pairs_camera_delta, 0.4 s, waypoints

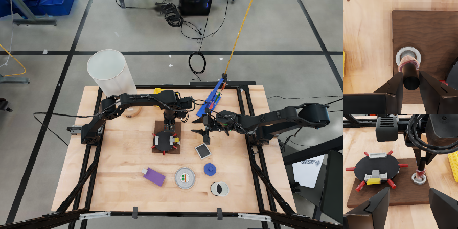R 113 62 849, -89 7 45, 12 -91 40, 39. L -11 35 924, 0 41 91, -4 91 -41, 14. Camera 932, -1 -41 -91

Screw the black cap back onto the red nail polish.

R: position x=+0 y=+0 z=+0 grip=+1 | L: position x=+0 y=-5 z=-11 rotation rx=+0.3 ry=+0.3 rz=-0.4 grip=-14
